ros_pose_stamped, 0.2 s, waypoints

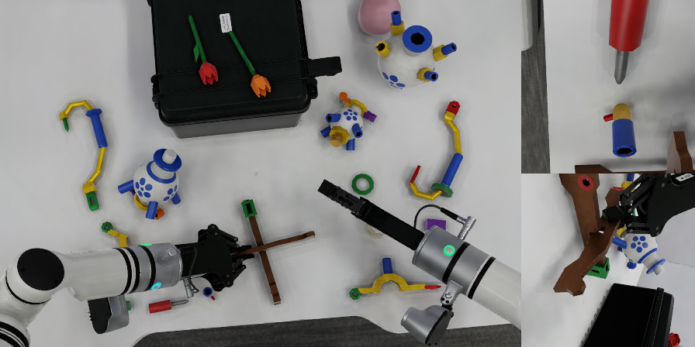R 364 -82 123, 60 74 -30, -2 38 92, 32. L 301 45 37, 17 -71 -69, 97 24 -1, 7. Camera 160 27 977, 27 -1 -96, -5 -100 0
right_pose: {position: {x: 0.3643, y: -0.0819, z: 0.1227}, orientation: {x: 0.167, y: 0.787, z: 0.529, w: 0.269}}
right_gripper: {position: 0.0323}
left_pose: {position: {x: 0.3010, y: 0.0453, z: 0.0369}, orientation: {x: 0.566, y: 0.724, z: -0.246, w: 0.308}}
left_gripper: {position: 0.0070}

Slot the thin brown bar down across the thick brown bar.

right_pose: {position: {x: 0.3642, y: -0.0819, z: 0.1224}, orientation: {x: 0.167, y: 0.788, z: 0.529, w: 0.269}}
right_gripper: {position: 0.0329}
left_pose: {position: {x: 0.3021, y: 0.0461, z: 0.0369}, orientation: {x: 0.565, y: 0.725, z: -0.245, w: 0.310}}
left_gripper: {position: 0.0000}
